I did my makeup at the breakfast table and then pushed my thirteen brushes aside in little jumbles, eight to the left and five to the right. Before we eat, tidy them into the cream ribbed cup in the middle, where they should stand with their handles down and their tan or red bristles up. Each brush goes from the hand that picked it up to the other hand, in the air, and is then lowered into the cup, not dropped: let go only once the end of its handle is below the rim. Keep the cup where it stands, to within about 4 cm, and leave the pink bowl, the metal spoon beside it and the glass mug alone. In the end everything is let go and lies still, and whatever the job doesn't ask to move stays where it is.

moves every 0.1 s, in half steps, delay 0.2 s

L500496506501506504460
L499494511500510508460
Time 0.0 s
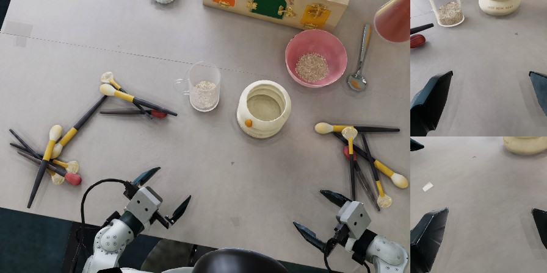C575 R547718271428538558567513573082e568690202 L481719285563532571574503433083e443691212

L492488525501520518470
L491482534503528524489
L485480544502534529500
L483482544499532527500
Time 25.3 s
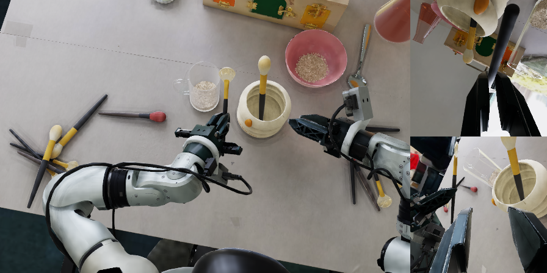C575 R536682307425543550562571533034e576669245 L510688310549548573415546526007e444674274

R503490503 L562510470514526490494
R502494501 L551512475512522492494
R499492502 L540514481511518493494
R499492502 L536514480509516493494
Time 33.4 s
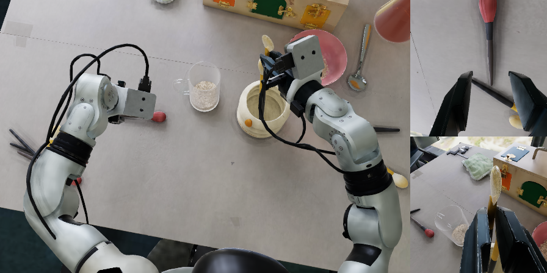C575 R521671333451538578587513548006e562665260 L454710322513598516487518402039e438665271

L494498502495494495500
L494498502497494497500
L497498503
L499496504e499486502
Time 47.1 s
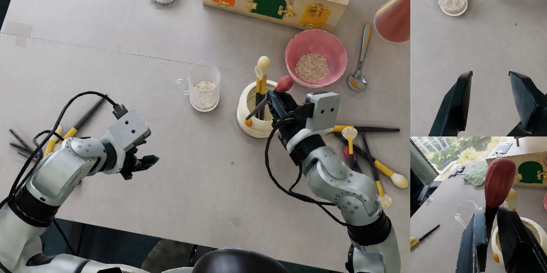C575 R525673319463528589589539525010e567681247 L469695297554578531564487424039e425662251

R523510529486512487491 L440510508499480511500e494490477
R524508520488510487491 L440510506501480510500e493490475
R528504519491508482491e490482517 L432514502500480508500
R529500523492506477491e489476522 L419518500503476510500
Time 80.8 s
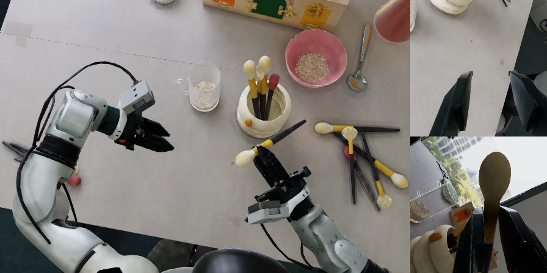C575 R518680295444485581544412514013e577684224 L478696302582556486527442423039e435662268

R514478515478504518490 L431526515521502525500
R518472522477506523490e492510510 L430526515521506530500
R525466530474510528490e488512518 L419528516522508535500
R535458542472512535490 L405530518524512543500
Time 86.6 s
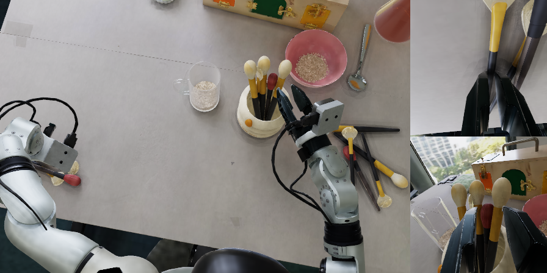C575 R533689325462506592590527535024e558695239 L409726302487599502464497407007e432663265

R502506499 L502480499
L500464500
L505468503
L504464505
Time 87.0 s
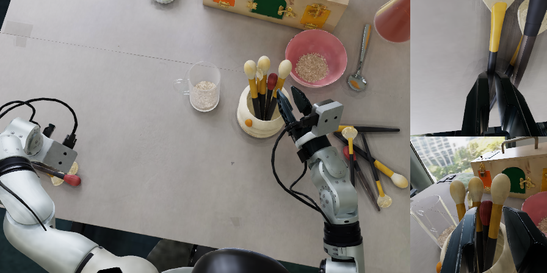C575 R534691325463507592590527534024e558695238 L409724301487599501463496407007e432662264

L502464506
L498460507
L502468508
L500470506
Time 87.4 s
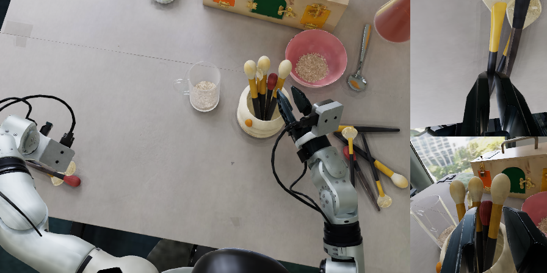C575 R534691325463507593590527534024e558695238 L409719301487599501463496407007e431659263

L500472506
L500476506
L500476506
L502474506
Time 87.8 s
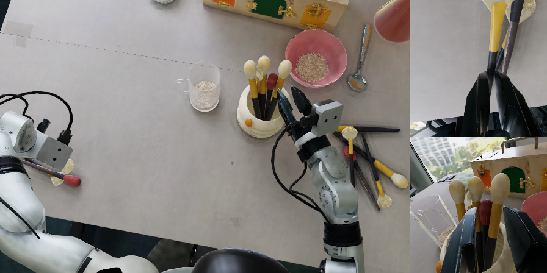C575 R534691325463507593590527534024e558695238 L409716301487599501464496407007e431657262

L500478506
L500484506
L500488506
L500490506
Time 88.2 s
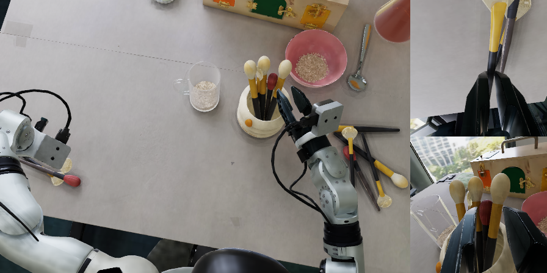C575 R534691325463507593590527534024e558695238 L409714301487599501464496407007e430656262

L500490506
L500490506
L501492504
L501494502
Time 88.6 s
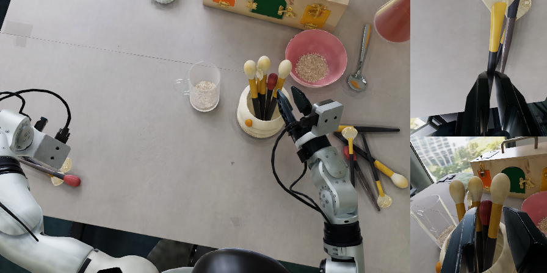C575 R534691325463507593590527534024e558695238 L409714301487599501464497407007e430656262

hold
hold
hold
R505496488 L514498498498500494494
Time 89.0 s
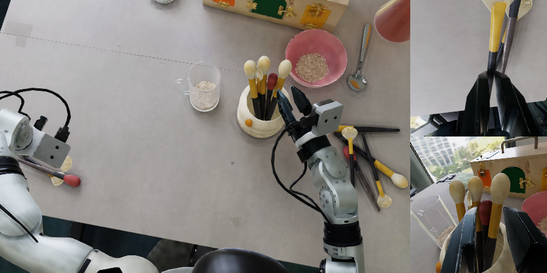C575 R534691325463507593590527534024e558696238 L409713302488599502464497407007e430655261

R509494479 L528496496499500488494
R512486461502498501500 L555492495498500478494
R514482453 L573488492496500470494
R509480452502496501500 L579488493493502469494
R489482451511492501510 L581488494492502471494
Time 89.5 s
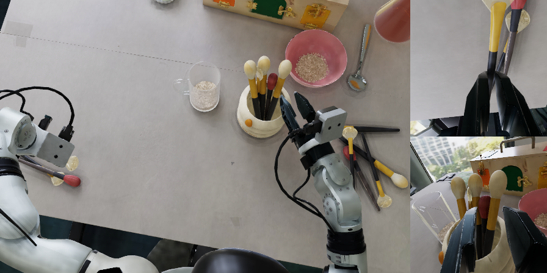C575 R536690318463507593590526534024e559697233 L418711301501600500464501407007e430654260

R472488450515488502510 L584486496492500471494
R460492447521484500506 L589482498491500469494
R470490465516488500500 L562486499496500478494
R463492463516486500500 L562486499494502479494
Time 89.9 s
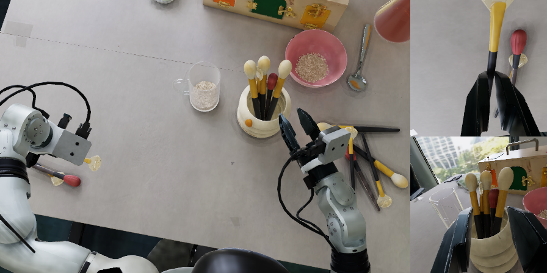C575 R532689310457500590588525542034e560699225 L431708300517598495464502407007e430652259

R452494455518482499500 L572484499494502477494
R443498443523480500500 L587480501492502471494
R458496460518486499500 L566486500494502479494
R457494458519484501500 L566486500494502479494
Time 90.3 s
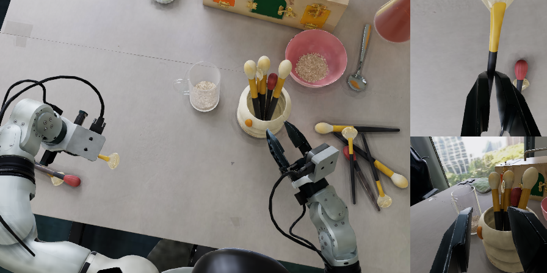C575 R525688302449491586583520552034e558700220 L442706300529595491465502406007e430652260

R451496449521482500500 L577486500491502475494
R442498439523480502500 L591482500490504472494
R457496456516484500500 L566486500494502479494
R465496464513486501500 L566484498494502479494
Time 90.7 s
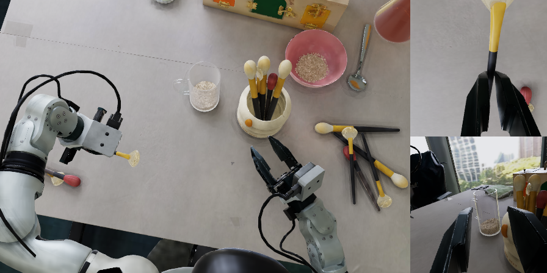C575 R518688295442482580579514560034e556701215 L453704299540591487465502407007e430653261

R467500463511488501500 L576482498491502475494
R464502460513488501500 L591478498490504472494
R473502470508490500500 L566484498494504479494
R485502481504494501500 L565484496495504481494
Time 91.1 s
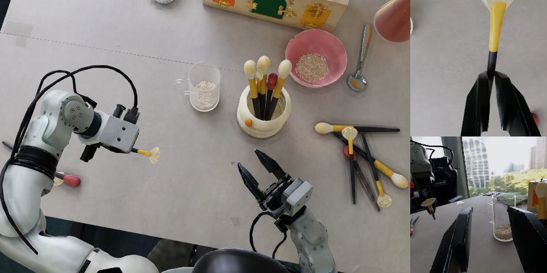C575 R513687289437475574574508566034e554701212 L464702299551584482465502406007e432655264

R491504490 L576482496494504477494
R494506493 L592480495492504471494
R494506493 L567484496494504479494
R496506493 L567484496494504479494
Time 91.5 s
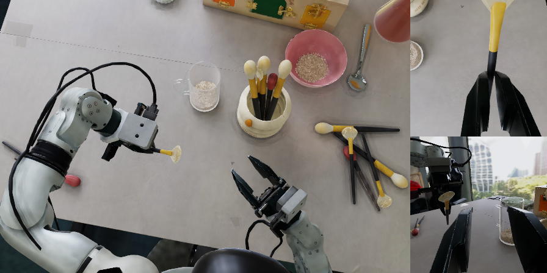C575 R511687288436473572573506568034e554702211 L475700298561576477464501407007e433657267

R496506495 L577482493494506477494
R497502497 L585480491493506473494
L565482495497504480494
L556484493497504482494
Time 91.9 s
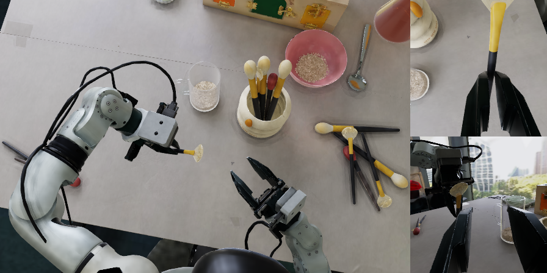C575 R511688287435474571573507568034e553702211 L487698297569567472462500407007e436660270

L552486492498504484494
L550486492498506484494
L542486495500506485494
L536486496501504487494
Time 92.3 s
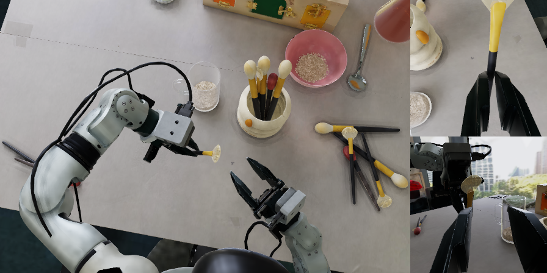C575 R511688287435474571573507568034e553702211 L494698296573561469461500408007e438662272

L531488498501504489494
L528488496501504489494
L528488496501504489494
L526486497502504491494
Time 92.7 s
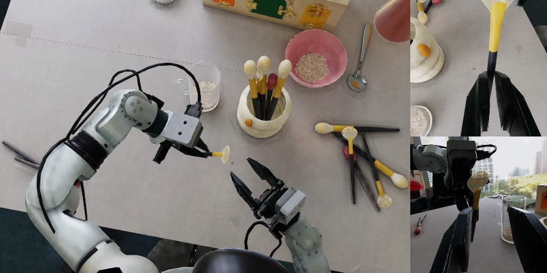C575 R511688287435474571573507568034e553702211 L499697295576557468460501408007e440664273

L528488494502504491494
L522488496502504491494
L518488497502504493494
L513490496501504496494
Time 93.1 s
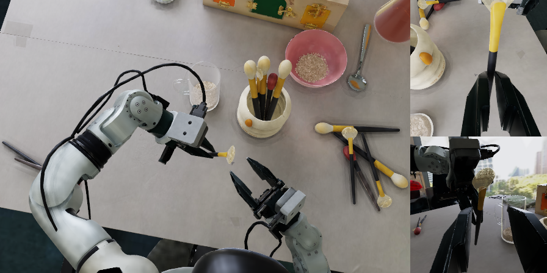C575 R511688287435474571573507568034e553702211 L501697295577555467460501408007e441664274

L512490497
L512490497
L512490497503504495494
L508492498
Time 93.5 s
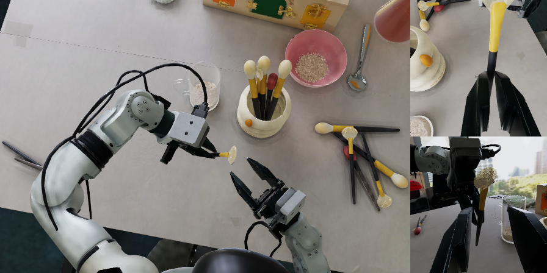C575 R510688287435474571572507569034e553702211 L501697295577554467460501408007e441664274

L506494498
L504496499
hold
hold
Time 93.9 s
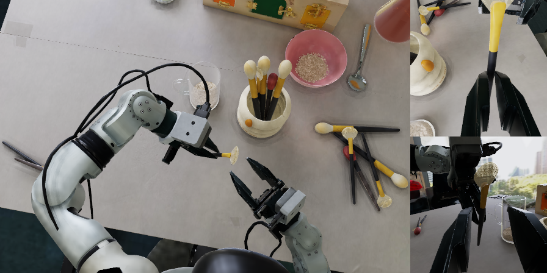C575 R510688287435474571572507569034e553702211 L502696295577554466459503409007e441664274

hold
R498498499
R494496500
R482490509
R472484518498498501500
R470484525
R471488524
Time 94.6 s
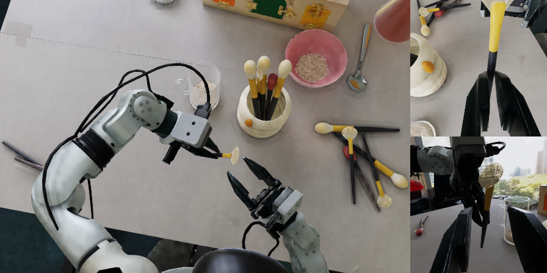C575 R508686288434473571572508569034e552702212 L502696295578553466459503409007e441664274

R479494522
R484500519
R491502513
R496500507
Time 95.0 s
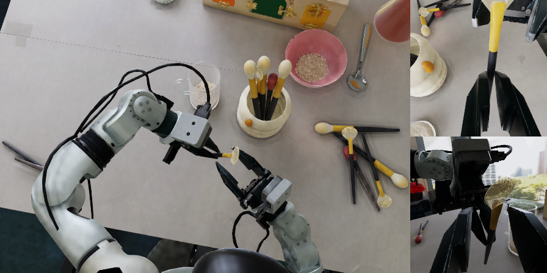C575 R503684292434473570571508570034e551703217 L502696295578553466459503409007e441664274

R499500504499502498467
R499500502499502498467
R499498502502500499481
R496496499502498499493
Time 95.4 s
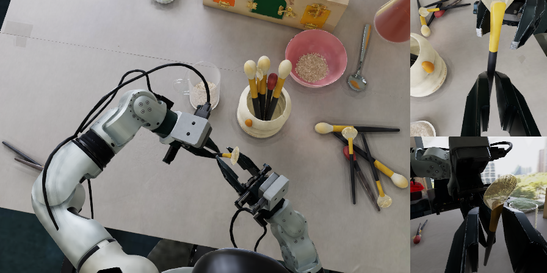C575 R504684293435475572573509568008e550703218 L502696295578553466458503409007e441664274

R498498501502498499494
R498498499502498499494
L498500501500498500533
L500500500500500500533
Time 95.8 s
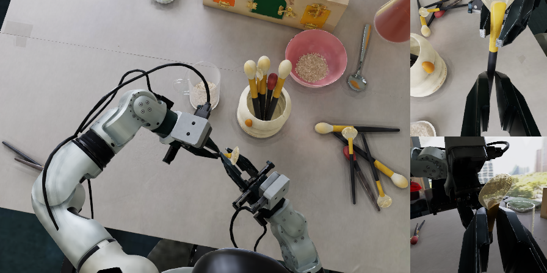C575 R504684293435475572572509568008e550703218 L502696295578553466459503409007e441664274

L494498502498500501524
R503500503 L489496505498500501506
R503500503 L482488509
R503502503 L477482513
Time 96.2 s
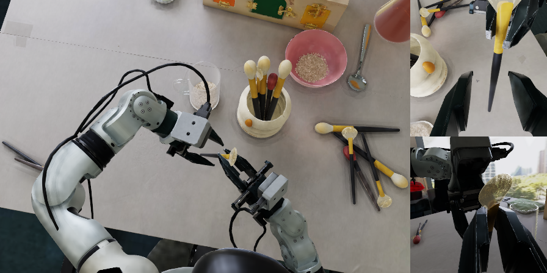C575 R503684292434474570571508570008e550703218 L502696295578553466458502409039e441664274

R501502504 L464484512503498503500
R500502508498500499494 L453486511504498507500
R494498524490498492494 L437502505507496517500
R488502539482494488494 L427518499506496523500
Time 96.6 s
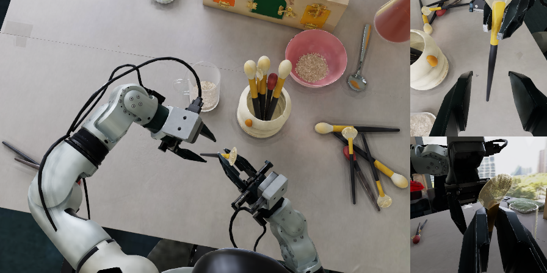C575 R503684293434474570571507570008e551703220 L497693297577555467459503409039e439662273

R488504541478494487494 L426528496507496527500
R499490542478498487494 L425532492506500529500
R510476543477502486494 L421532491507500531500
R514462544479502485494 L415532492507498531500
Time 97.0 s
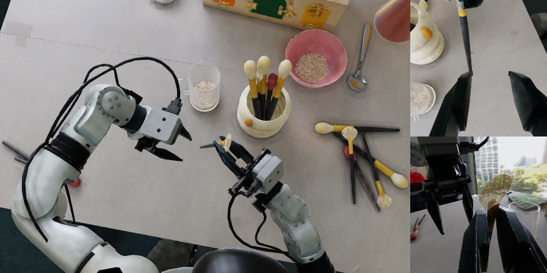C575 R501683300430486570570508571008e552701228 L485695297570566472461502408039e435659269

R531458537481510484494 L415530492507498531500
R544452533484516486494 L413528493507498533500
R552446529486520485494 L411526493507498533500
R536466519489514491494 L436520495503498524500
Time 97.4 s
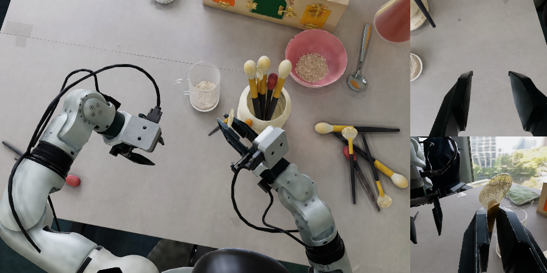C575 R504674307433499574574508567008e554696239 L471699296557579477462500408039e432655264

R536480523487512489494 L434518495503498524500
R540484532484516488494 L422520497505496526500
R547476541483518484494 L405522495507496531500
R535492530485514490494 L432516496503498524500
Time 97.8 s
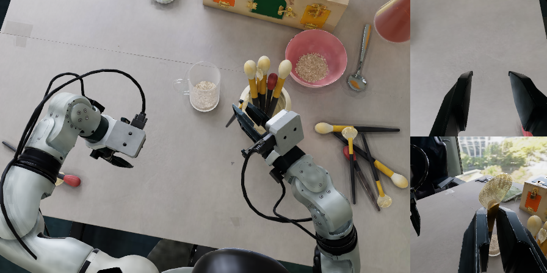C575 R510667312440508579580505560008e555691247 L460701295546587480462498407039e431653262

R527504532484510488494 L433514498504498524500
R528512542481510484494 L420516497504498528500
R529510552478512479494 L404518498507496531500
R523512537484510486494 L429514497504496524500
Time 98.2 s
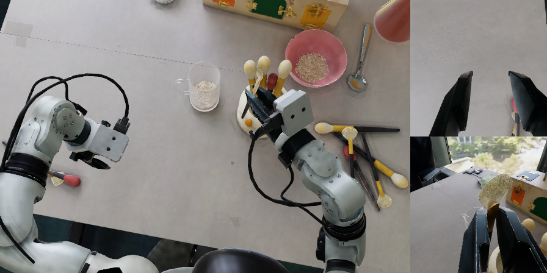C575 R515666319447522582584503554008e556683254 L448703295532593484463497407039e430651259

R519516532484508488494 L426512496503496526500
R517516533486506487494 L418514496504496528500
R517514539486506485494 L399514497505496534500
R514512527489504491494 L424510494503496526500
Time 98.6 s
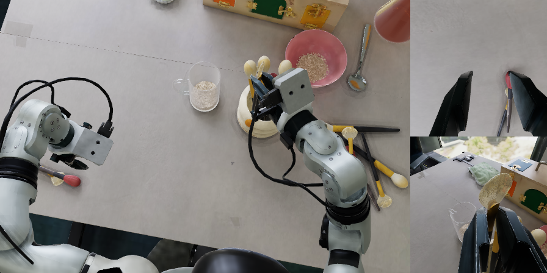C575 R517669324452532581586501551008e556678258 L438705296522597488463496407039e429650258

R511504516495504495494 L422510495503496526500
R508496508 L414512495506496529500
R506490507 L397514495507494533500
R506490507 L423510492503496526500
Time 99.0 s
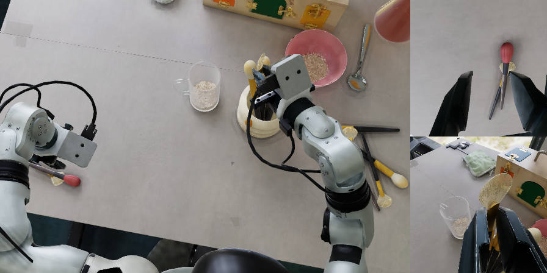C575 R518672327454539580587500549008e556674260 L427706297508599493465497407039e429650257

R505488505 L421508493503494526500
R505490503 L421512493503496526500
R505494503 L414512490502496529500
R502496501 L423510490501496527500
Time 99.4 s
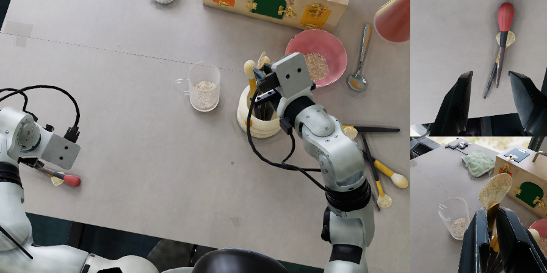C575 R518671327455539580587500549008e556674260 L416707298495600499466497406039e429650257

L444506486499496519500
L453508486498496517500
L455508486498496515500
L453506486498494517500
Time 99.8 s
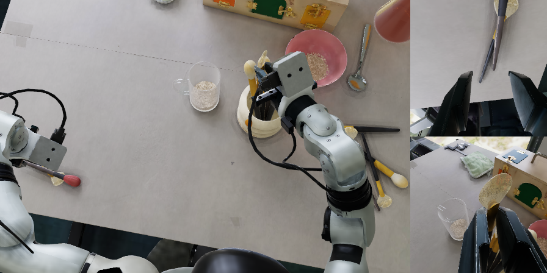C575 R519671327455539580587500549008e556673260 L408709299486599502466498406039e429652258

Re510494497 L456506485498494515500
Re510494497 L460506484497496513500
R495502497 L460506484497496513500
R496502499 L460504484497496513500
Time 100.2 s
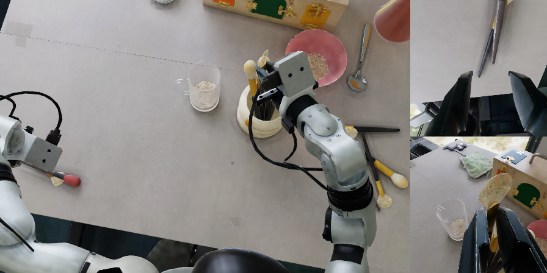C575 R519670327455539581587499549008e556673260 L404710300482598505467498406039e429652259

L464504483495496512500
L469504484495496512500
L472502483494496510500
L477500484496496509500
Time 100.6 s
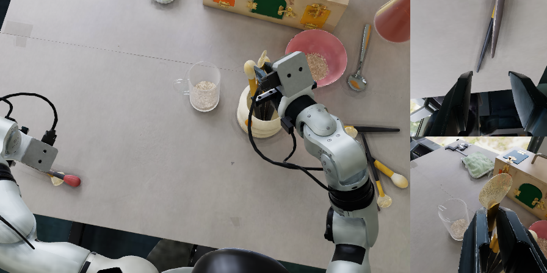C575 R519671327454539580587500549008e557673260 L402710300478597506467498406039e429653259

L476500482496496507500
L478502481496496507500
L476500482494494508500
L484500486495496505500
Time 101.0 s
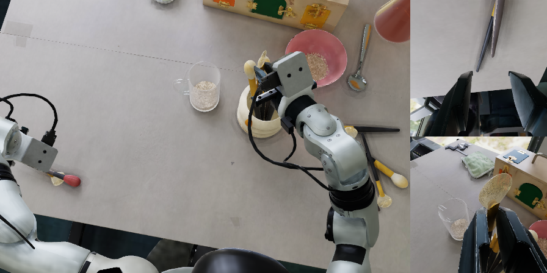C575 R519671327455539580587500549008e557673260 L401710299477597506467498406039e429653259

L487498491
L495500497
L497498497
hold
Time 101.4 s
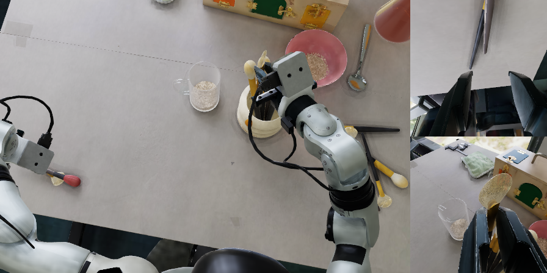C575 R519671327455539580587500549008e557673260 L399710298475597504469496405039e429653259

hold
hold
hold
R499510498 L510502499498500494487
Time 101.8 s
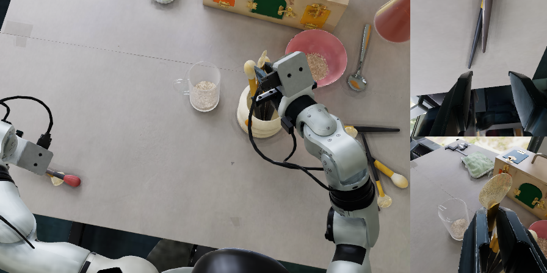C575 R519671327455539580587500549008e557673260 L399710298475597504469495405039e429653259

R499518498 L518502499495502489487
R501536496 L534518497492504479492
R502552493 L548532499493506473500
R504560491 L535546499494504479500
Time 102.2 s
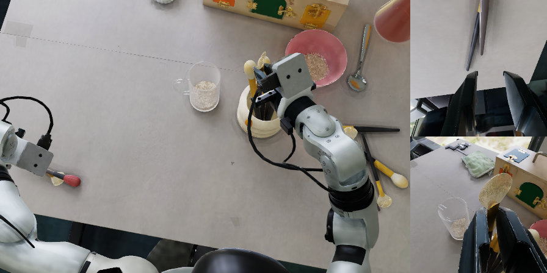C575 R519675327454539580587501549008e558676258 L402712297481598500467494406026e430655260

R502558491 L518554499496502487500
R500556492 L504550499
R500556492 L495540497
R500550494 L493526496
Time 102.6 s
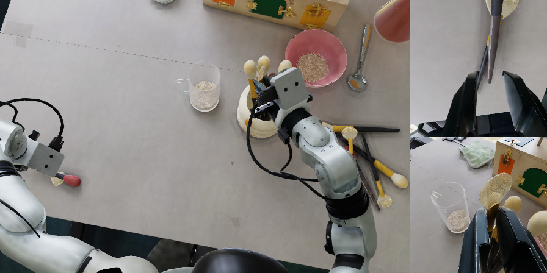C575 R519684326455539580587501548008e559681254 L406720297490599498465495406026e431660263

R500544494 L495518497
R501534496502500499515 L497508497
R503528495500500500515 L499504498
R501518498500500500510 L501502498500500500475
